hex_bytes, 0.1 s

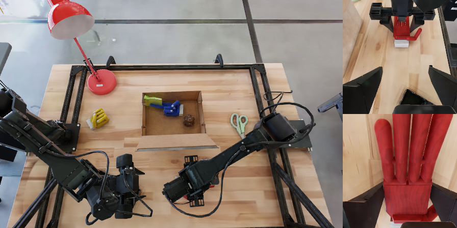R 90 813 64, 3 100 1, 8 1 -100, 60. L -92 698 45, 69 72 7, 8 1 -100, 66. Camera 834, 1 92 40, 100 -1 0

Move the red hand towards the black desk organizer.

7FF800804800800800AEE8008008008008008002B8
